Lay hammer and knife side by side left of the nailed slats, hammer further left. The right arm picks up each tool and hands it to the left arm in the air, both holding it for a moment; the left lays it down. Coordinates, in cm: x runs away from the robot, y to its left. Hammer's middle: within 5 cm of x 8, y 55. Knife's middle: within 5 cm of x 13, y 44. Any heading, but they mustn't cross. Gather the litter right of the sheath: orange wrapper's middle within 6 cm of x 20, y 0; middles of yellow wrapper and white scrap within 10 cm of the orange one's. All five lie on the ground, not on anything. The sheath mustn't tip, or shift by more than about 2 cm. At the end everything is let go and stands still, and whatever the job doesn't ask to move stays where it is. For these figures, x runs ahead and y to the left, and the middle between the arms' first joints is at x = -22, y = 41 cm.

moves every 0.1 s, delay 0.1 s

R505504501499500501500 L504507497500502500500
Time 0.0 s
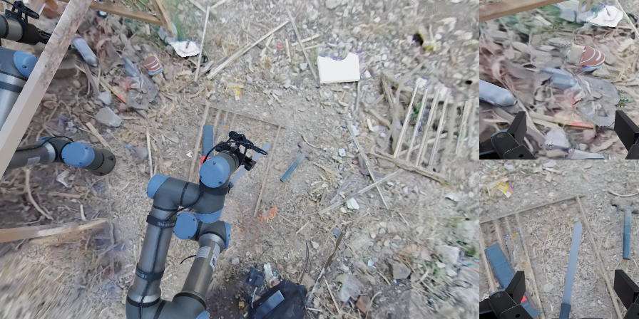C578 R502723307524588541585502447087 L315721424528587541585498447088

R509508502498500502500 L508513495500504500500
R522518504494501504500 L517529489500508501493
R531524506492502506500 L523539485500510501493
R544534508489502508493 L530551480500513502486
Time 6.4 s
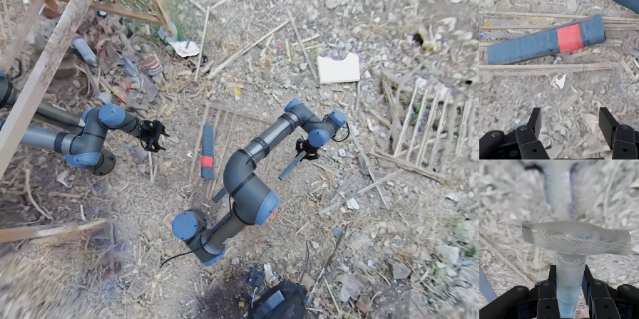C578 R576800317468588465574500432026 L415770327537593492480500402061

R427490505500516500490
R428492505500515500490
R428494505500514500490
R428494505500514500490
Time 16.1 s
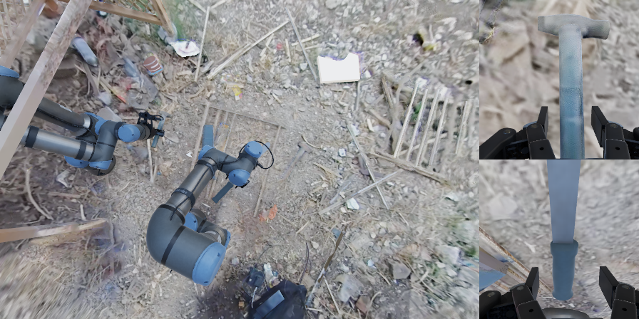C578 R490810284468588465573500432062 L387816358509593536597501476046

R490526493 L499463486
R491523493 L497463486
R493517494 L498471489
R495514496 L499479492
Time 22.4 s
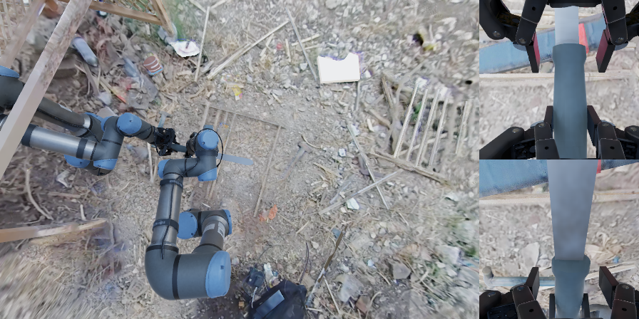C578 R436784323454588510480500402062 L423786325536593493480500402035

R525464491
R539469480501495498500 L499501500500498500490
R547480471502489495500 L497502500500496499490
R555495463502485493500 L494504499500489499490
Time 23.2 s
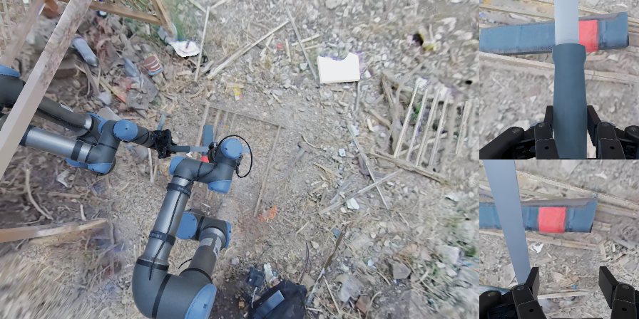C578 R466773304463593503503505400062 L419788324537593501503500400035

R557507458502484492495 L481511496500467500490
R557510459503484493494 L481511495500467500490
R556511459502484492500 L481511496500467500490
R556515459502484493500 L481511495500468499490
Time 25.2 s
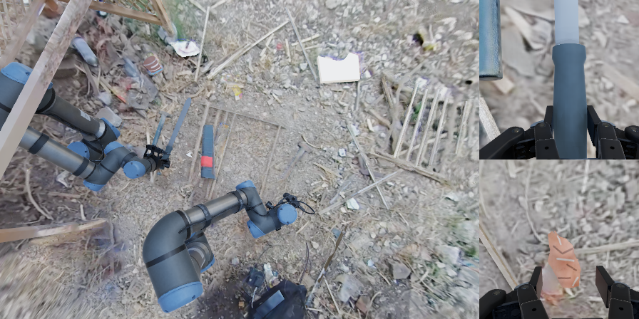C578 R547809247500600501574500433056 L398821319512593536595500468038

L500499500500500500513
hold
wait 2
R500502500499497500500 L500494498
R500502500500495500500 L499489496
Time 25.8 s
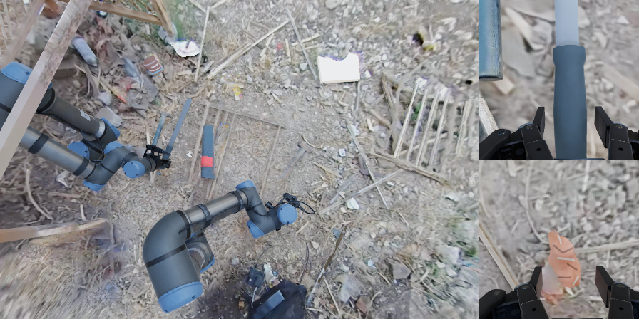C578 R546810247500600500575500433056 L398820319512593536595500468053

R499504501500489500500 L498477491
R498506501500485500500 L496469488
R498508501500480500500 L496463486
R499509501500478500500 L496464486
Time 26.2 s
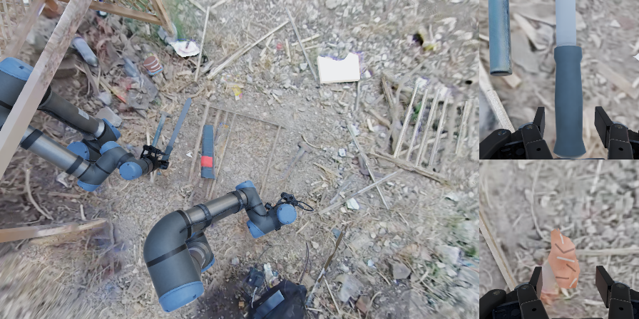C578 R546811247500600500583500445056 L397812316512593536595501468053

R498510502500480500500 L497472489
R498511502500484500500 L498479491
R498517502500492500500 L499490496
R499523501500496500500 L500495498
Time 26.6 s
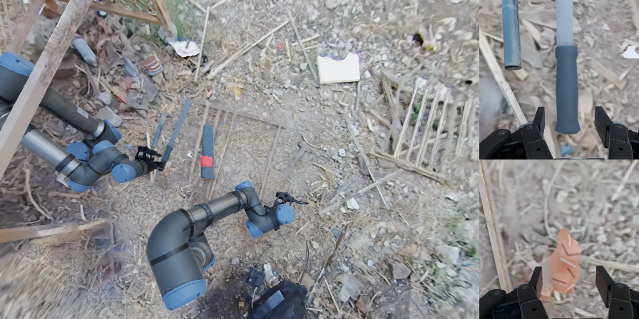C578 R546814247500600500594500465056 L396803312512593536595500468053

R499524501
R499520501
R499511501499500501460
R499505502499500501460
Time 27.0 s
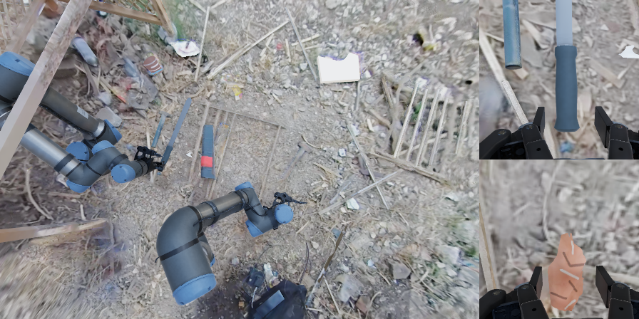C578 R546821247501600501594500466056 L396802312512593536595500468053

R500500502500500500460
R500500502500500500460
R500500501500500500467
R499501501500500500467
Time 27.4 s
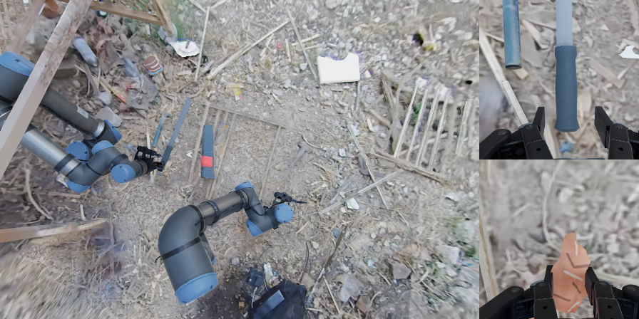C578 R546822247500600500594500466033 L396802312512593536595500468053

R500500501500500500467
hold
hold
hold
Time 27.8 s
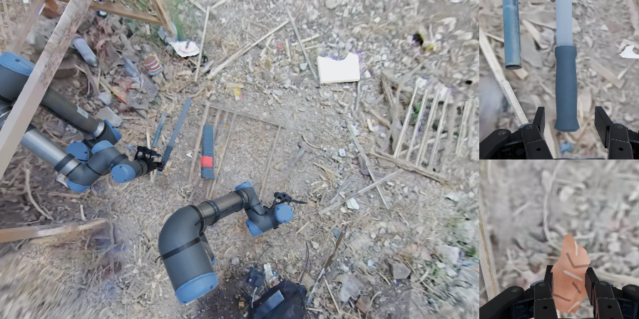C578 R546822247500600500594500466033 L396802312512593536595500468053

hold
R500491501 L496497506
R500483501 L492493513499501500500
R499466504 L482486529498503501509
R498457506 L476481541497504501509
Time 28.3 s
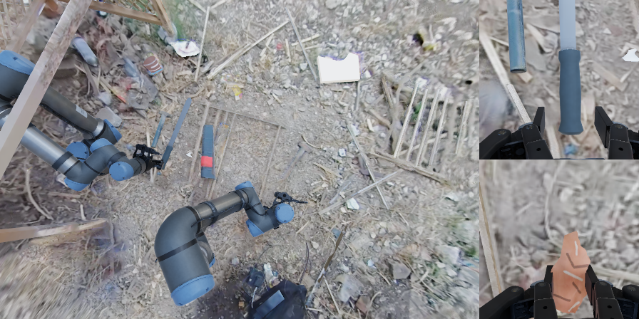C578 R546820247500600500594500466033 L395801314512593535595500468053

R495457514500495499490 L468476552496505502517
R492467518500490500490 L466475555496505502509
R487479527500480500490 L464474558496505502516
R485484531501474500490 L465474558496505501509
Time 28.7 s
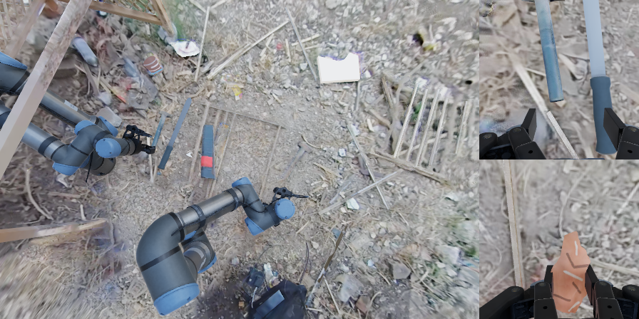C578 R543805252500600500596500473033 L383792333512595530592500461070

R480492542501466500490 L467475554496504501515
R476498548500464500490 L470475549496504501507
R473501554500462500490 L478482536497503501509
R473501554500462500490 L485487526498503501500
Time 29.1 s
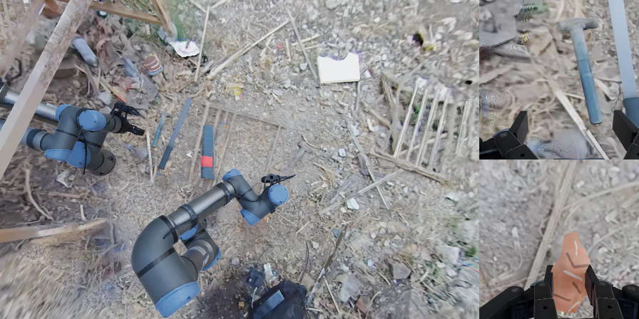C578 R536802268500600500599500514033 L371783353512596524590500456085

R473501553500462500490 L494494511
R473501553500462500490 L498497504
R473502553500462500490
R474501554500462500490
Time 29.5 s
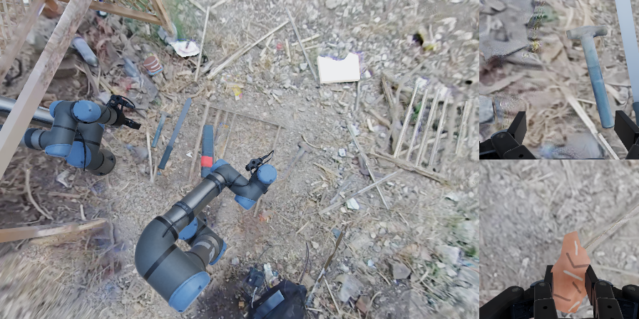C578 R526802287500600500581500559033 L368780357512597523589500455088

R476504549500465500490
R479506543500467500490
R485512531500475500490
R488515524500480500490
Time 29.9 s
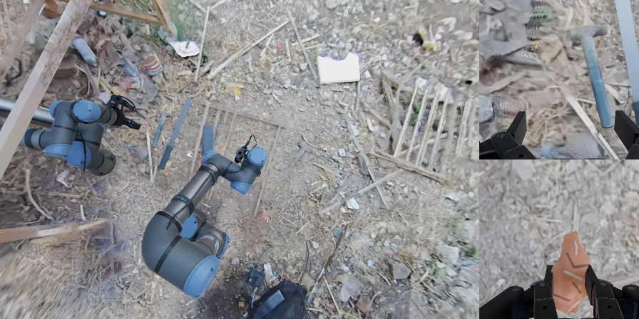C578 R518804304500600500549500587033 L368781357512597523589500455088

R492527515500490500490
R493537511500495500490
R497536505
R498528502
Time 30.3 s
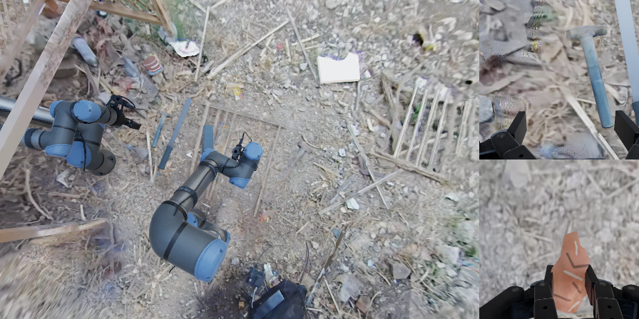C578 R515813310500600501537499593032 L368780357512597523589500455088

R499520500
R499518499
R499511499499500500516
R499505499499500500516
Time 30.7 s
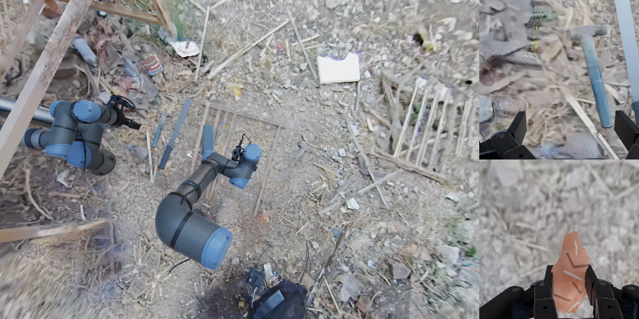C578 R515820310500600501537499593032 L368780357512597523589500455088

R499501500500500500516
R499500501500500500511
hold
hold
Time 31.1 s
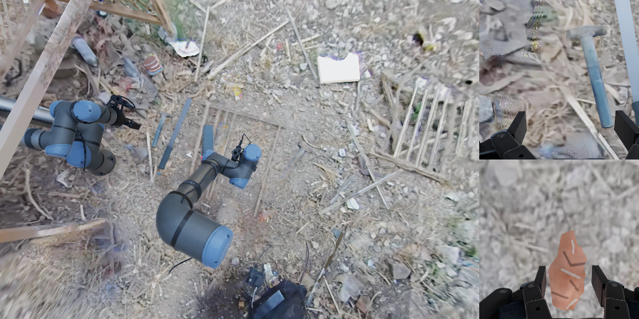C578 R515821310500600500537500593048 L368780357512597523589500455088

hold
hold
R500491500
R500482500
R500464503
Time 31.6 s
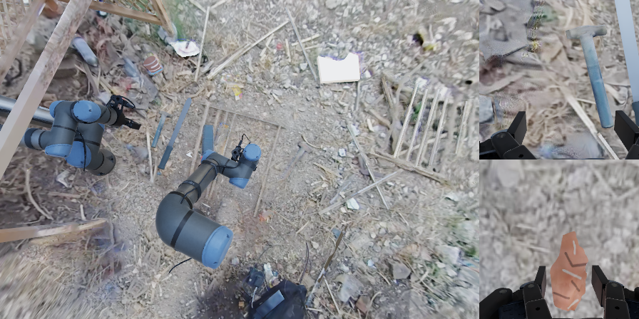C578 R514820310500600500537500593048 L368780357512597523589500455088

R499454507
R497452525500506500500
R494459540500511500500
R491476558500517500500
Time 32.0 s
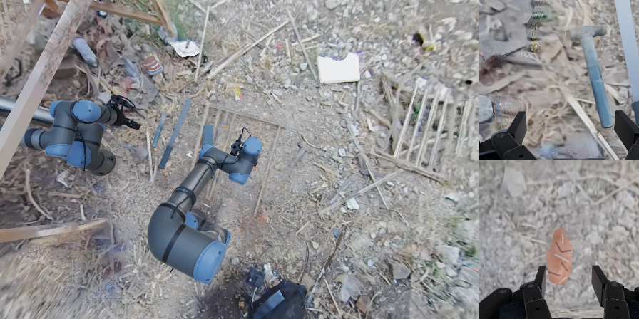C578 R514804315500600500541500591048 L368780357512597523589500455088

R489489565500518500500
R488499570500519500506
R488500571500518500506
R489500570500519500508
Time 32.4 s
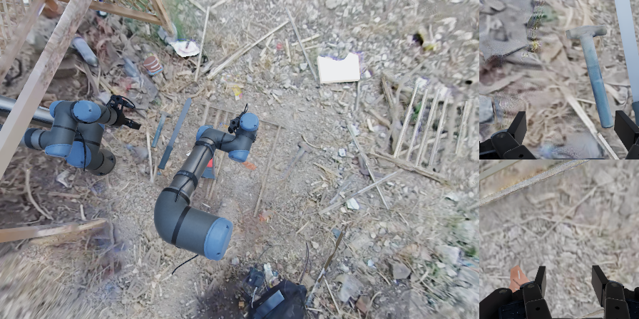C578 R510800339500600500560500580051 L368780357512597523589500455088

R489500570500519500500
R489500570500519500505
R488500571500518500500
R489500571500518501500
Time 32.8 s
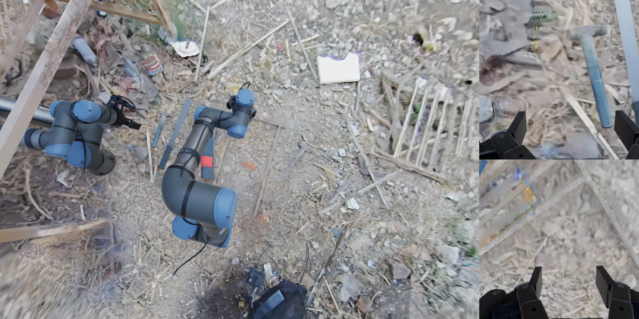C578 R506799365500600500577500563058 L368780357512597523589500455088

R489500570500519501500
R488501570500519501500
R488500570500519500500
R488501570500518500507
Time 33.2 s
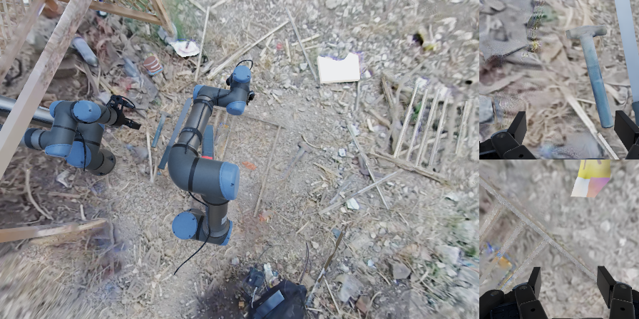C578 R502799391500600501590500543059 L368780357512597523589500455088

R489502570499519500507
R491515557499515500507
R493527543499512500500
R496533520500505500500
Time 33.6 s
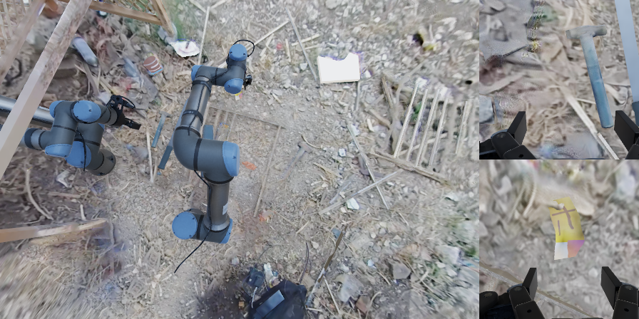C578 R498801414500600500597500523066 L368780357512597523589500455088

R498529510
R500517501
R500509500
R500502499
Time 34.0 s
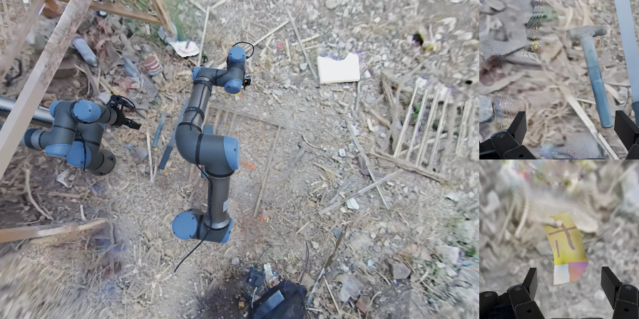C578 R497809418500600500598500520066 L368780357512597523589500455088

R500502499
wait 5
R499503503500497500500
R499506505500494500500
R498510509500488500500
R497512511500485500500
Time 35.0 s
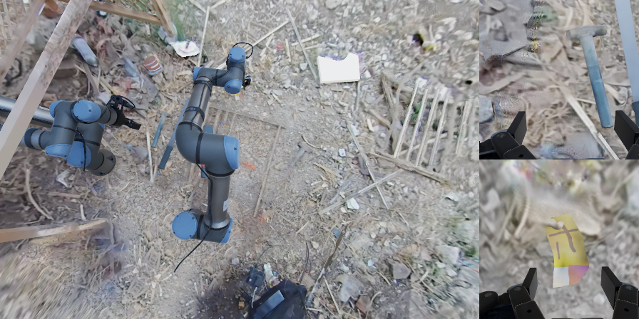C578 R497811419500600500597500525066 L368780357512597523589500455088

R497519510500489500500
R497525508500495500500
R498525504
R499522501
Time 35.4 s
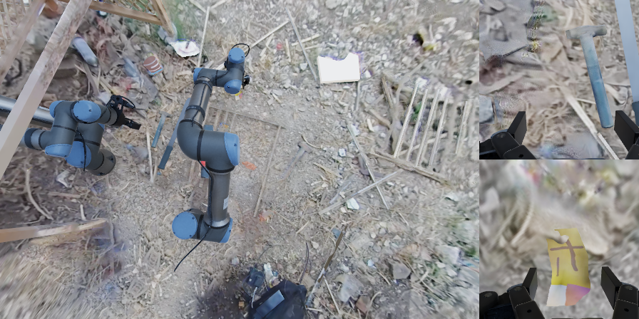C578 R496818422500600500593500536066 L368780357512597523589500455088

R500511500500500500460
R500505500500500500460
R500500500500500500460
R500500500500500500460
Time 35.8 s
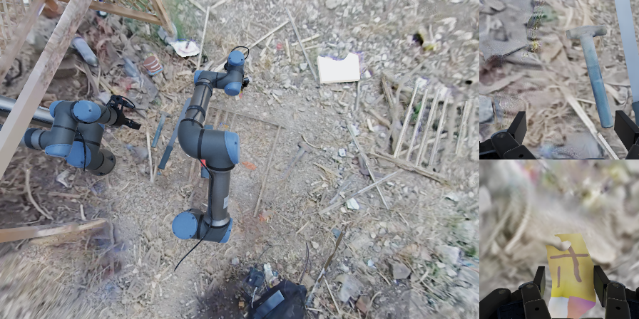C578 R496823422500600500593500536047 L368780357512597523589500455088

R500500500500500500460
R500500500500500500460
R500491500500500500460
R500483500
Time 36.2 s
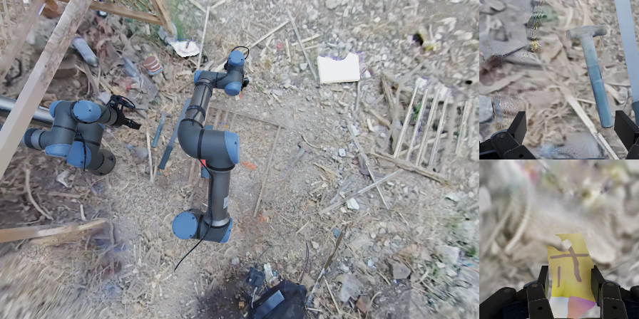C578 R496823422500600500593500536043 L368780357512597523589500455088

R500465498
R501452497
R505450482501496500490
R509456469501491500490
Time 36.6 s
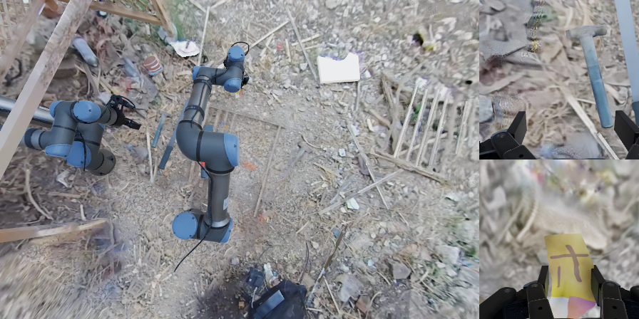C578 R496811420500600499593500537043 L368780357512597523589500455088

R515473448500486500490
R517485439500484500490
R519495431500483500490
R519496431501483500490
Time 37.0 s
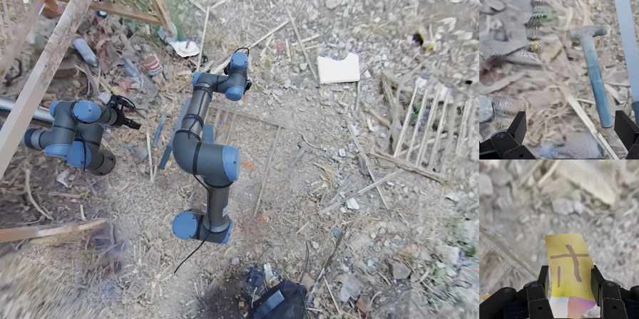C578 R501803402500600499585501552043 L368780357512597523589500455088

R519497431501483500490
R519498431501484500490
R519498431500483500490
R519498431500483500490
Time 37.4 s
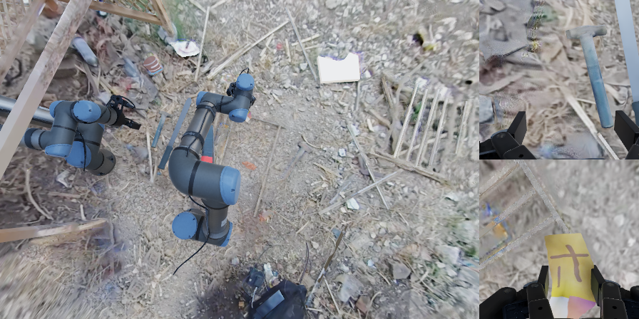C578 R507803377500600500572500569043 L368780357512597523589500455088

R519497432501483500490
R519498431501484500490
R518498432501484500490
R518499432500483500490
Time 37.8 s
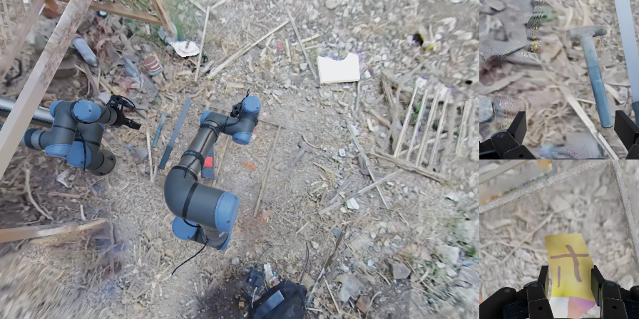C578 R513803352500600500555500583043 L368780357512597523589500455088

R516508440500484500490
R514517448500486500490
R509529467501492499490
R507535480501497499490
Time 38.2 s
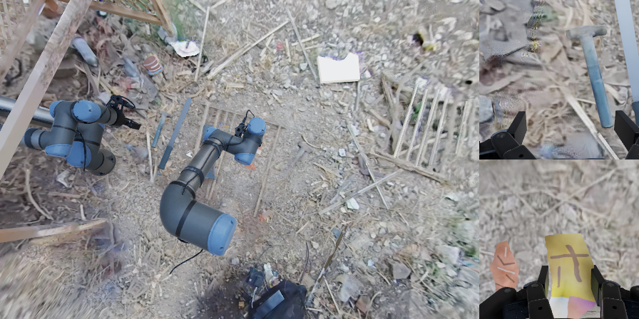C578 R519807331500600499538501592043 L368780357512597523589500455088

R503533493
R502527496
R501518499
R501516499
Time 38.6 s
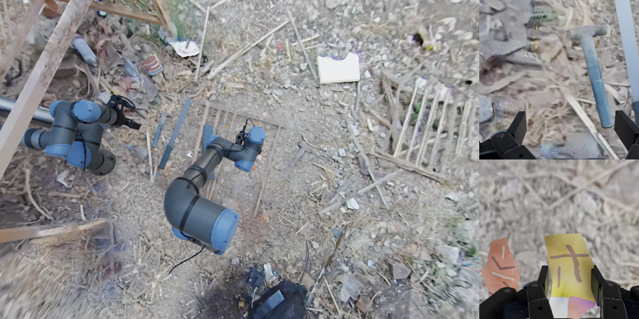C578 R519818328500600500537500593043 L368780357512597523589500455088

R501509500500500500517
R501504499500500500517
R501500500500500500517
R501499500500500500513
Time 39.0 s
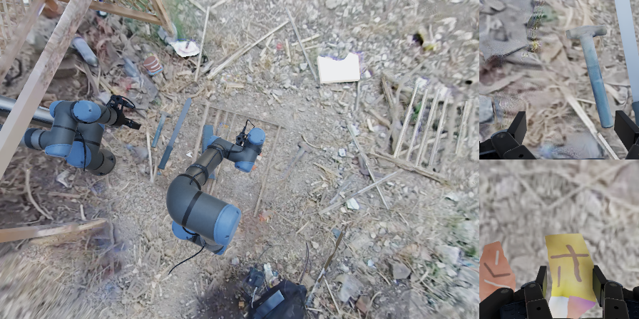C578 R519822328500600500537500593053 L368780357512597523589500455088

hold
hold
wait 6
R500491500
R500483500
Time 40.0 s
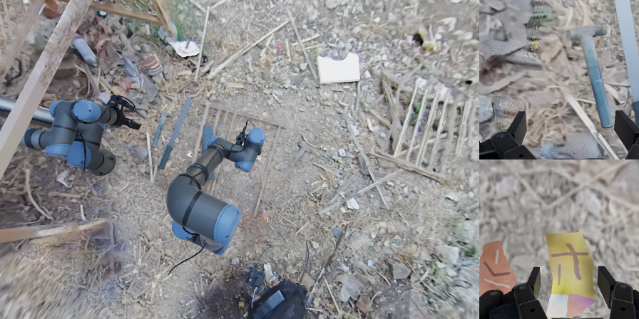C578 R520821328500600500537500593060 L368780357512597523589500455088

R498467500
R495457500
R480453500
R465458501500501500500
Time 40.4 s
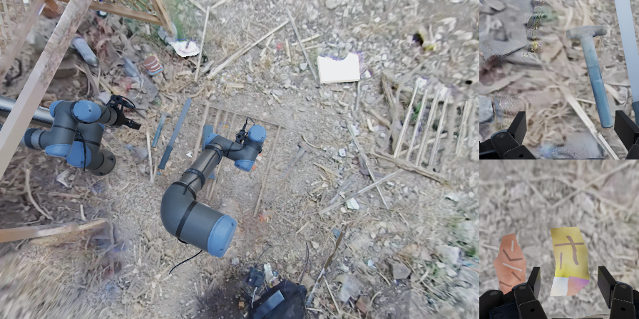C578 R519809328500600500537500593060 L368780357512597523589500455088

R446474500
R437487499500502500500
R430497498500501500493
R431498498500502500493
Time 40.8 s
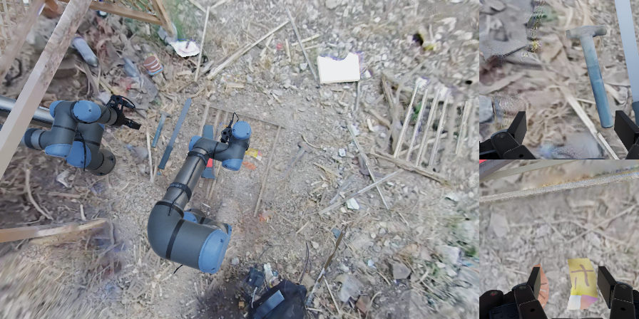C578 R500800327500600500539500592060 L368780357512597523589500455088

R430500498500501500491
R430500498
R430500498500501500500
R431500497
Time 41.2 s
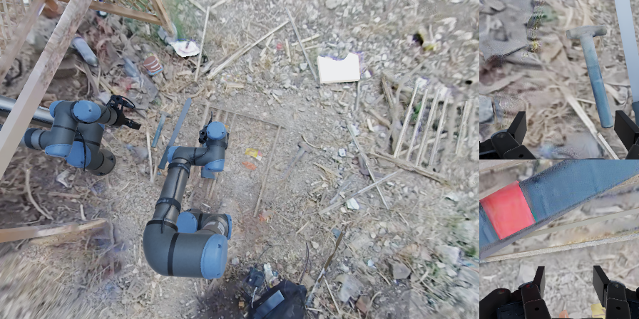C578 R475800327500600500540499592050 L368780357512597523589500455088

R431500497499502500495
R431500497499501500495
R431501497500502500493
R431503497
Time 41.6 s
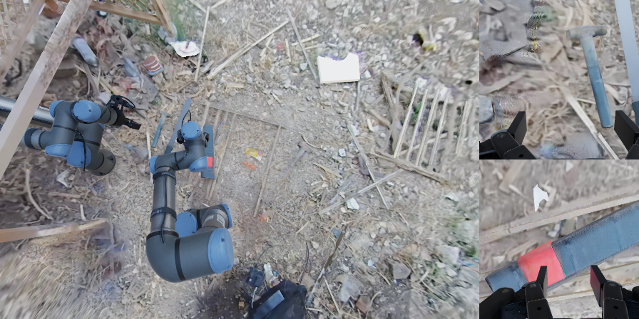C578 R450799326500600500542500591045 L368780357512597523589500455088

R446515498
R461527498
R481532498
R491527498
